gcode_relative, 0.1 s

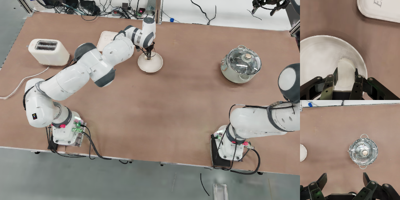R 508 -526 528, 5 0 -100, 0 -100 0, 85. L 578 41 29, 0 -1 -100, 99 11 0, 36. Camera -263 -20 1119, 39 2 -92, 9 -100 2

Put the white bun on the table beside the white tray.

T2 G91 G1 X-0.9 Y0.2 Z4.7 A0.0 B0.0 C0.0 S35.5
